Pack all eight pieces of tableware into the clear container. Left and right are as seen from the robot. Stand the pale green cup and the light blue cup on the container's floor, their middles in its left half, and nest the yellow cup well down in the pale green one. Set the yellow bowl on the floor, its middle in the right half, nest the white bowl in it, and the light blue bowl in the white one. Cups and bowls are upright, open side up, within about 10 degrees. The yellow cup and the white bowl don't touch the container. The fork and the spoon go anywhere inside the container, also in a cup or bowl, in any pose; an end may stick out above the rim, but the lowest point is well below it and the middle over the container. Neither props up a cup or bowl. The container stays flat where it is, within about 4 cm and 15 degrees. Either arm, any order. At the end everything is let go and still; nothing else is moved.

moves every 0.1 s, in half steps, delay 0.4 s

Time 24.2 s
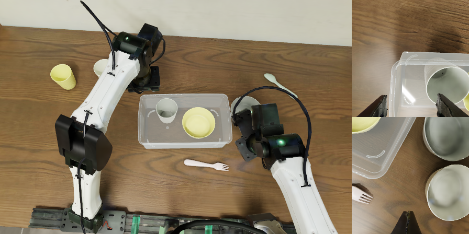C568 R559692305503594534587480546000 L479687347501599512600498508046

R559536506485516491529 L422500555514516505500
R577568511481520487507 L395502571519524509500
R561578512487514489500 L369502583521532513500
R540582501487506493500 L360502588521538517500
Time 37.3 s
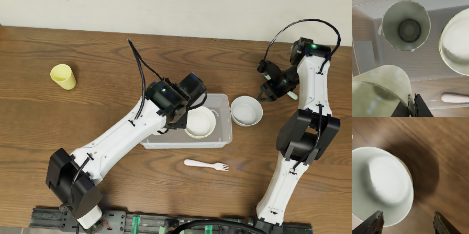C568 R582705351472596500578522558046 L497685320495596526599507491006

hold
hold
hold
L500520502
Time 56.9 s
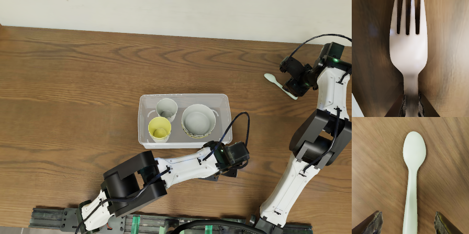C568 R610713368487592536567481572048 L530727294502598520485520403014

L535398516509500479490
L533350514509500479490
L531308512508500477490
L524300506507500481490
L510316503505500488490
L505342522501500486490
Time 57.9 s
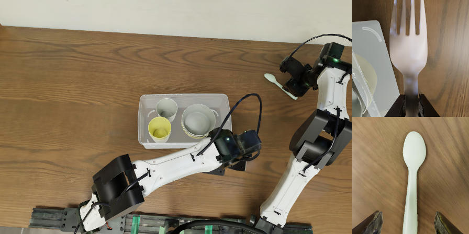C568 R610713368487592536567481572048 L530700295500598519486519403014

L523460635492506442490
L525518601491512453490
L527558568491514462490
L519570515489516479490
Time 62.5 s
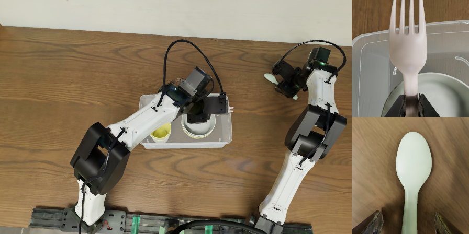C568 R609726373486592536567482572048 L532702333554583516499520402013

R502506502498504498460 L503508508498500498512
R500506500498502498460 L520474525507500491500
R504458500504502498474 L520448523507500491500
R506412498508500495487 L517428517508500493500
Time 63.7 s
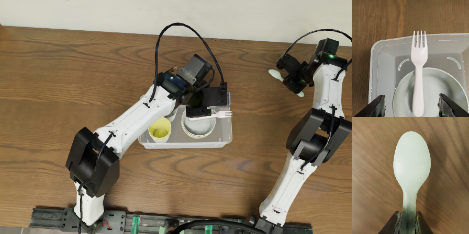C568 R606708369490593535569481570014 L527685332554583516504517402058

R388408409491530491490 L328496472492420495500
R386408410493532488490 L330488471493422492500
R381424408493534488490 L336492469493426492500
R383442406493536488490 L341500465491428493500
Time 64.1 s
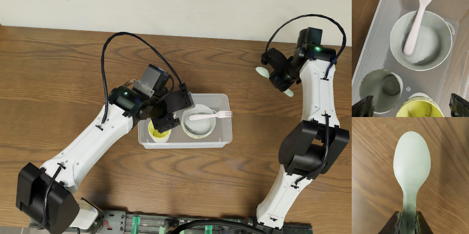C568 R585693359495596529572483568014 L498684324545585526537508407070

R383460404491538489490 L376502470494444494500
R385470404491540489490 L410502476496458494500
R385482406493542490490 L455502485496476496500
R385488408495542490490 L481504489496488498500
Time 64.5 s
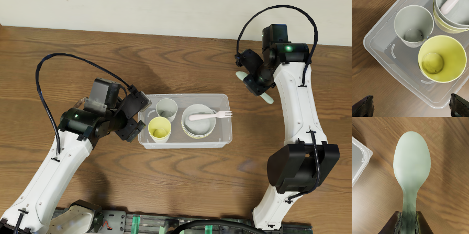C568 R562681347502597523577484562014 L470683319535585540571503430070

R409522424489540489490 L497502492498496498500
R432558440483538485490 L497502492
R472574470481532485490 L497502492
R499576482481524485490 L497500492
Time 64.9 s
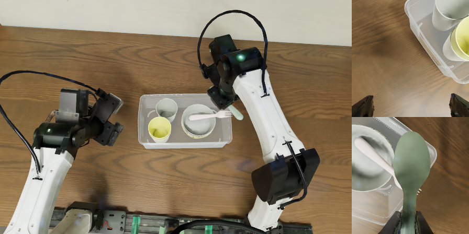C568 R538679332511599513582484554014 L455683317528585545585501447070

R515544485487516489490 L498500494
R517518487493510492490
R515504489498504494490
R515502489498502494490
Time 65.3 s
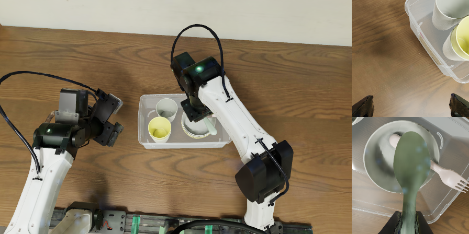C568 R524688324518598502588483544014 L455683316528585545585500447070

R515502489496502496490
R515502489
R514500493
R512498495
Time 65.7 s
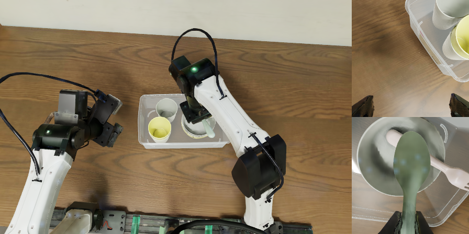C568 R524691323520598499590482540014 L455683316528585545585500448070

R508496497
R506494498
R504492498
R504492498
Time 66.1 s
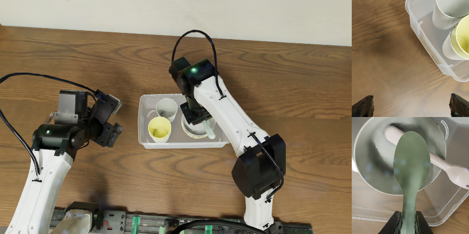C568 R525692322521598497590482540014 L455683316528585545585500448070

R502492500
R502494500
R502494500
R500494500
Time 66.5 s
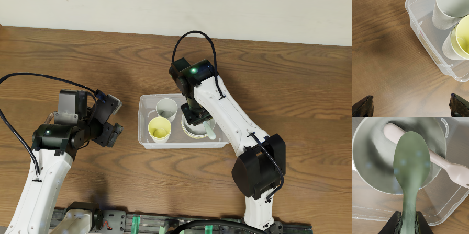C568 R525692322522598496590482540014 L455683316528585545585500448070

R500496502
hold
hold
hold
R500518500
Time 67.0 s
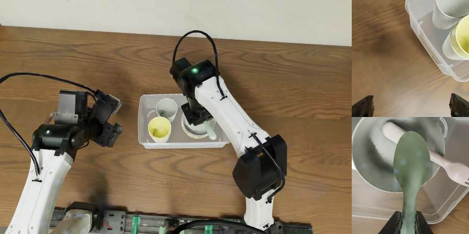C568 R526692322521598497590482540014 L455683316528585545585500448070

R500536500
R502560498
R502576498
R502566498
R502552498
R500536500
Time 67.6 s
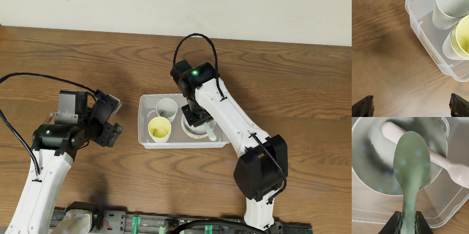C568 R526695322521598497590482540014 L455683316528585545585500448070

R502530500
R502524496
R502520494
R502520494
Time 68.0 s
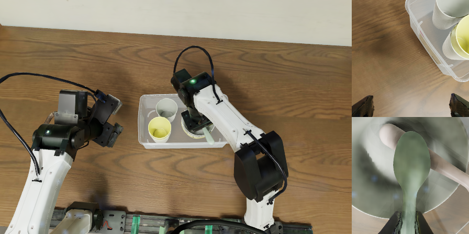C568 R526705321521598497590482539014 L455683316528585545585500448070

R502520494
R502518494496498496515
R501518492496498496515
R494500506502498502512
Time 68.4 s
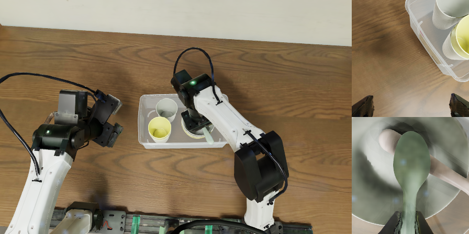C568 R526706322521598499590481539014 L455683316528585545585500448070

R484476525510498505500
R486454523510498505500
R485436521510498505500
R493398513510500505500
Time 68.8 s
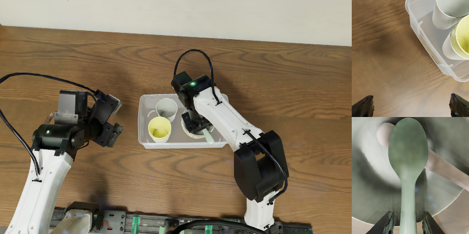C568 R527707321522598498590481539027 L455683316528585545585500448070

R499366510511500507500
R537368514525510520540
R575386515538520533540
R611434505545528539521
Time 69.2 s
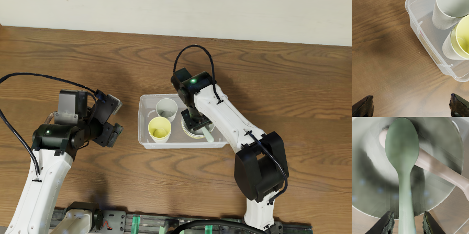C568 R526702322521598498590481539028 L455683316528585545585500448070

R618478494543530541500
R589504486532520534500
R559506488524512526500
R520500495513502517500
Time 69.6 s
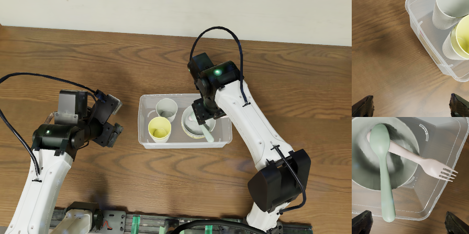C568 R536684324513599511595485528068 L455683316528585545585500448070

R496494496507496512500
R488494501503494508500
R488492503505496508500
R490490503504496506500
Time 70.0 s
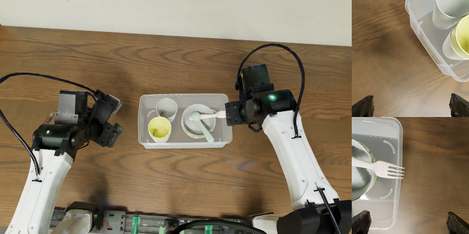C568 R554684324502595530599495510070 L455683316528585545585500448070

R490490503504496506500
R492490503
R494492502
R498496502
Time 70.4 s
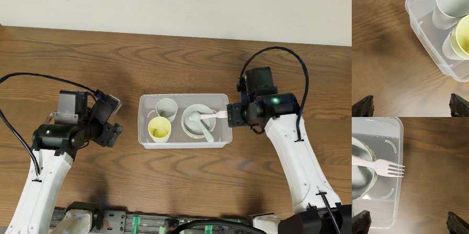C568 R554684323499595531599498510070 L455683316528585545585500448070

hold
hold
hold
hold
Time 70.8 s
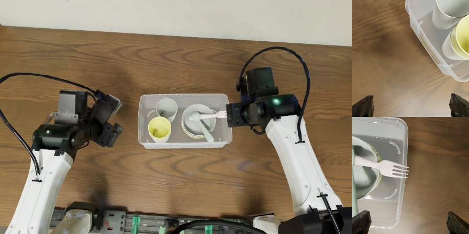C568 R553683323497595532599500512070 L455683316528585545585500448070

hold
hold
hold
hold
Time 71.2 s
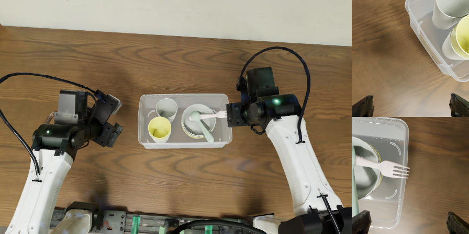C568 R553683323496595532599500512070 L455683316528585545585500448070

hold
hold
hold
hold
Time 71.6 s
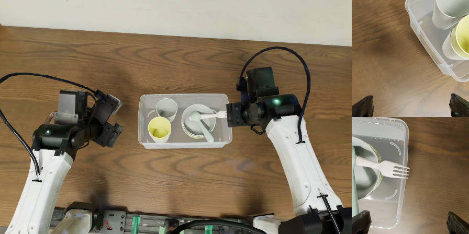C568 R553683323496595532599500512070 L455683315528585545585500448070

hold
hold
hold
hold
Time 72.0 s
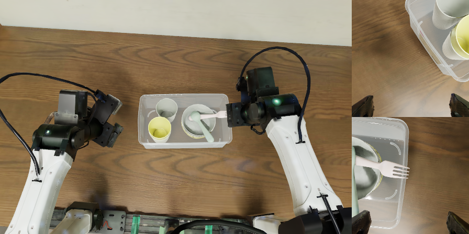C568 R553683323496595532599500512070 L455683315528585545585500448070

done
